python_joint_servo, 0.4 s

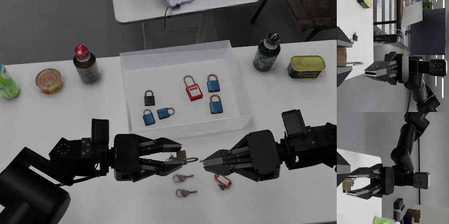R joints -23 -60 49 -114 -44 3 44, 353 -52 259, 2 96 -27, 100 -2 0, 0. L joints -15 39 -36 -99 32 3 -57, 387 15 235, -3 -99 -14, -100 3 -1, 29. Camera 142 55 870, 48 -5 -88, -11 -99 0
right.servo_j([-0.405, -1.041, 0.862, -1.997, -0.762, 0.059, 0.763])
right.gripper.move(0.000)
left.servo_j([-0.268, 0.678, -0.625, -1.733, 0.565, 0.047, -0.993])
left.gripper.move(0.029)

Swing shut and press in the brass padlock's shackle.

right.servo_j([-0.410, -1.008, 0.874, -1.994, -0.742, 0.079, 0.747])
left.gripper.move(0.018)
